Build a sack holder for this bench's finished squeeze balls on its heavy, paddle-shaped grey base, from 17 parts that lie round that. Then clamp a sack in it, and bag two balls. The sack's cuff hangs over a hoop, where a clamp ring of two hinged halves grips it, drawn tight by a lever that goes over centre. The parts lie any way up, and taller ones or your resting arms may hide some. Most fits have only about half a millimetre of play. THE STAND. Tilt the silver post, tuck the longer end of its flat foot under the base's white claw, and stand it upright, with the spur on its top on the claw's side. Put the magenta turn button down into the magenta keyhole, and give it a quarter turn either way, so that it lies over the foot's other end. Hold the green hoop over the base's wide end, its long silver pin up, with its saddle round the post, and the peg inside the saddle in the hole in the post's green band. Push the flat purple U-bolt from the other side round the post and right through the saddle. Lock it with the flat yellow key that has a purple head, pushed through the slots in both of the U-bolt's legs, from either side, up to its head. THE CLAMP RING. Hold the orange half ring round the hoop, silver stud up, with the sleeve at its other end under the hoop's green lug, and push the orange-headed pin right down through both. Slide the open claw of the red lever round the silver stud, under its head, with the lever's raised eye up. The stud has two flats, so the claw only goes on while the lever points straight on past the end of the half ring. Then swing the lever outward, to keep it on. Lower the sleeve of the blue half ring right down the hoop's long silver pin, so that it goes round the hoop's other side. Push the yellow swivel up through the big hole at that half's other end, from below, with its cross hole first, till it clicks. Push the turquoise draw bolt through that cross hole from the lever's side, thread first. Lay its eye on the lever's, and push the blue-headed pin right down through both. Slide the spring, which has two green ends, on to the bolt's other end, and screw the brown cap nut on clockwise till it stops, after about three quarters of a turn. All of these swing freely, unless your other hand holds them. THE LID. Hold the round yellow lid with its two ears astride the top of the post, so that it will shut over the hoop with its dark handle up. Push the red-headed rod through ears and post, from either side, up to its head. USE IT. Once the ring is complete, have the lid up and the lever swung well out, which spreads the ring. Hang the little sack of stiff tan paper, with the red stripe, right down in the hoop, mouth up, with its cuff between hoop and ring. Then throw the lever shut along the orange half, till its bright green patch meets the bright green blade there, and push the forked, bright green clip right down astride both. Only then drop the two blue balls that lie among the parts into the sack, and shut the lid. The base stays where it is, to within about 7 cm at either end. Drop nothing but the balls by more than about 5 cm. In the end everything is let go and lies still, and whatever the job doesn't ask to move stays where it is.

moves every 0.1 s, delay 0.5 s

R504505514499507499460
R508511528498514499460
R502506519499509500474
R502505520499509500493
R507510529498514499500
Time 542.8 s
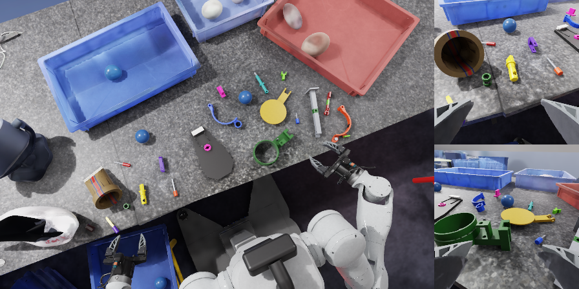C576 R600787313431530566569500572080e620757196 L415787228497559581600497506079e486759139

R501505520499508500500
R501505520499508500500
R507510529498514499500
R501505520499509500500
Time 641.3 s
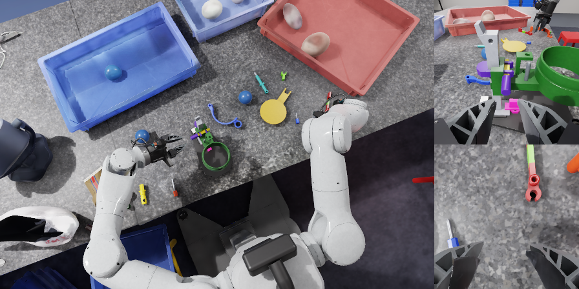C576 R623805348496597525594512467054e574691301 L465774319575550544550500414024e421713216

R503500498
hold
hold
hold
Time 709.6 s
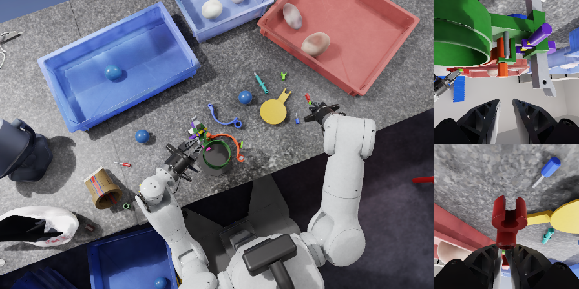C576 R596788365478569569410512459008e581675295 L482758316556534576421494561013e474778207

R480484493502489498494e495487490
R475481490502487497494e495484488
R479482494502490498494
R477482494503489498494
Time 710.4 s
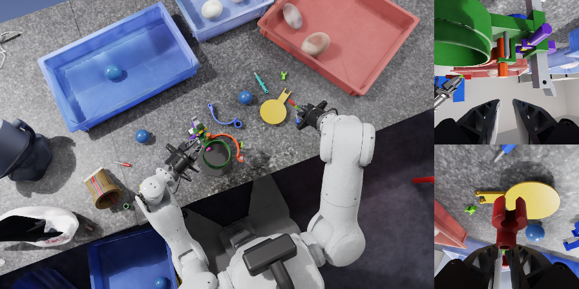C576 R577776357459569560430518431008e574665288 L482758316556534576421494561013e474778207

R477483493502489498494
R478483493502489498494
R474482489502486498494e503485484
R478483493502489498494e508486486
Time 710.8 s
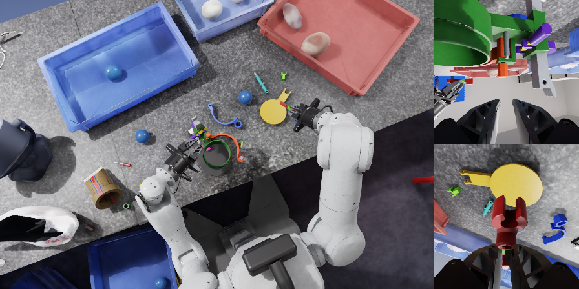C576 R567770352452569553444522420008e570661284 L482758316556533576421494561013e474778207

R477481494503490499494
R473480490503486498494
R478483492502489498494e504490487
R478482494502489498494e509489487
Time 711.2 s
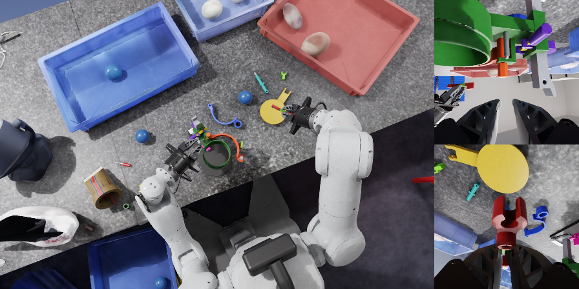C576 R557764347445571543461524411008e568657279 L482758316556534576421494561013e474778207

R472478492503486499494
R477482494503489499494
R478483493502489498494
R474481490502486497494e506492488
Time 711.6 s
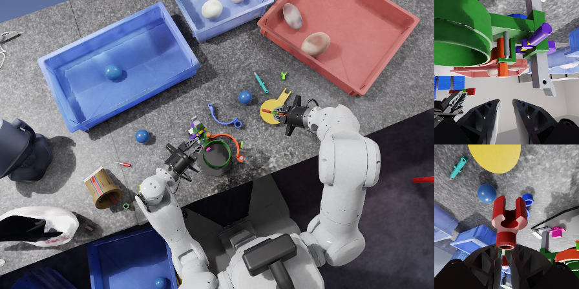C576 R549760343441572536475526407008e568653274 L482758316556534576421494561013e474778207

R478482495503488498494e510492490
R478480495503489500494
R478482492502488498494
R478483493502489498494
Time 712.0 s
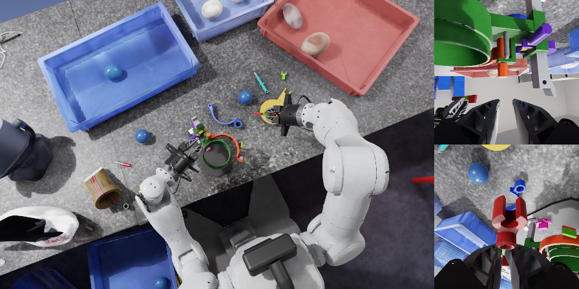C576 R539753338437573526494528404008e569649269 L482758316556533576421494561013e474778207

R487489498502494499494
R490491498502495499494e507497497
R490491497502494499494e508497497
R488488498502495500494
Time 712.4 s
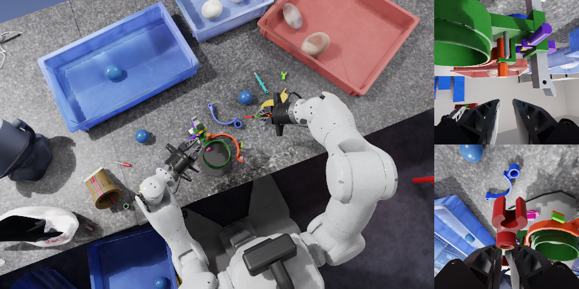C576 R530747334436575515512529405008e570647266 L482758316556533576421494561013e474778207

R491491498501496500494
R492492499501496500494
R494493500502497500494
R495494500502498500494
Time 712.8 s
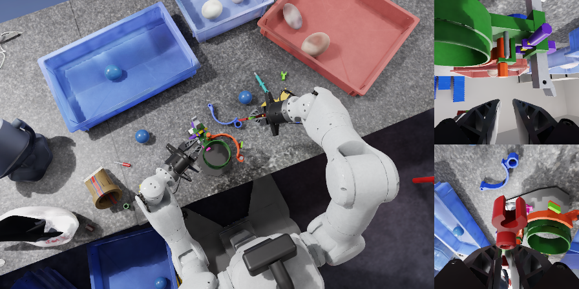C576 R525744332436576510521530407008e570646265 L482758316556533576421494561013e474778207

R495495500501498499494
R495495500501497499494e505499500
R495494500e506499500
R496494501
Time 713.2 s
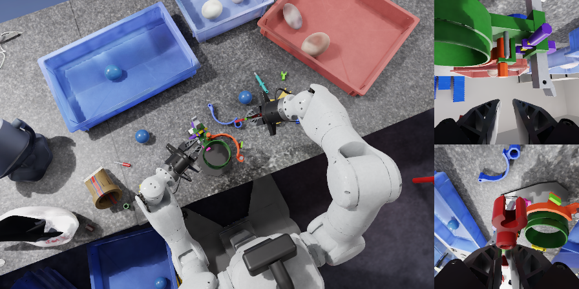C576 R522742331436577507526531408008e571646264 L482758316556533576421494561013e474778207

R498495502
R499497502
R499497502
R499497502
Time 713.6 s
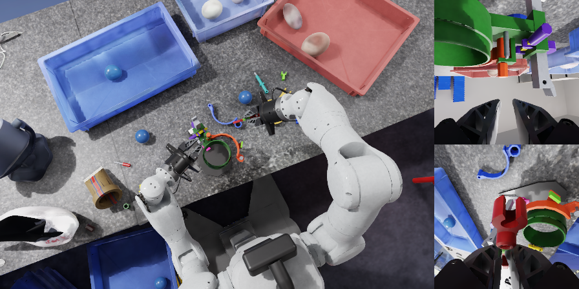C576 R520741330437577505530531410008e571646264 L482758316556533576421494561013e474778207

R500497502
R500497502
R500498501
hold
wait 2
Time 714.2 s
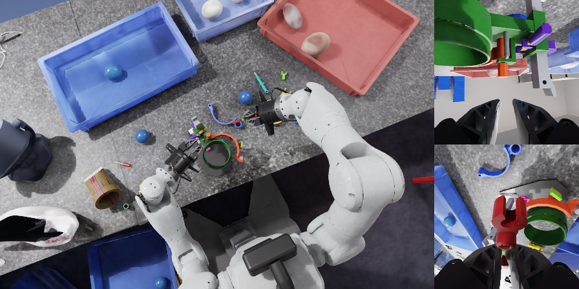C576 R520741330437577506530531410008e572646264 L482758316556533576421494561013e474778207

L488506501499497503500e497500497
L454520502498489513500e489499491
L408535500498480525500e479498483
L370538489496475535500e471496476
L348529472494473542500e466492472
L341509456493475545500e465489470
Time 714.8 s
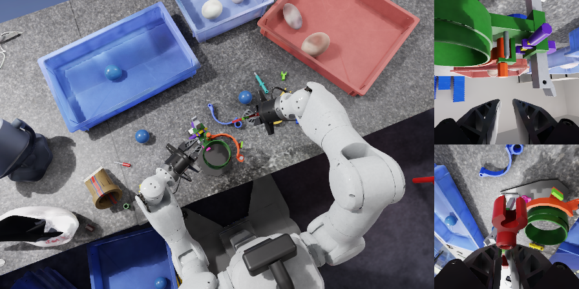C576 R520740330437577506530532410008e572645263 L481758316555534576420494560013e472778205

L353491445492478544500e467486471
L376475443492482540500e472486474
L410472451492488531500e478487480
L447479469495493519500e486491488
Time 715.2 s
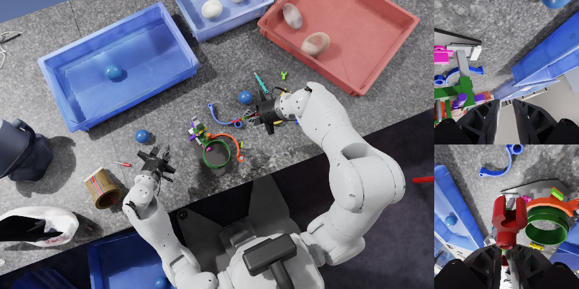C576 R520740330437577506530532410008e572645263 L439770314513552585416461537013e464777200

L480492487498497507500e495496495
L496500497
L499501499
hold
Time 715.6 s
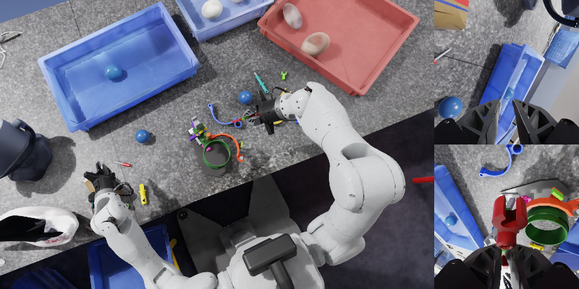C576 R520740330437577506530532410008e572645263 L383765294456550575445419522013e452772189

hold
hold
L495498497499500502500e497498497
L483491490498498507500e491493490
